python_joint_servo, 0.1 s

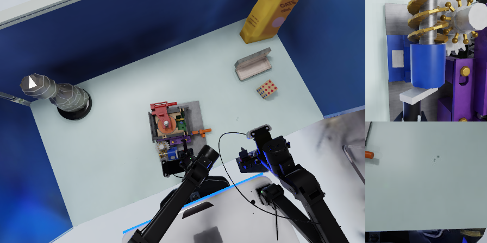R joints 9 55 61 -68 4 8, 221 -282 196, 47 -1 -88, -2 -100 0, 86. L joints -58 123 104 -67 -25 -140, 281 -32 78, 37 17 -91, 92 -20 34, 12. Camera 284 -35 968, 14 -6 -99, -37 -93 0
right.servo_j([0.156, 0.961, 1.059, -1.182, 0.070, 0.146])
right.gripper.move(0.086)
left.servo_j([-1.017, 2.146, 1.809, -1.172, -0.440, -2.437])
left.gripper.move(0.012)

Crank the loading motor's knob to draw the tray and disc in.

right.gripper.move(0.087)
left.servo_j([-1.032, 2.136, 1.769, -1.147, -0.443, -2.454])
left.gripper.move(0.000)
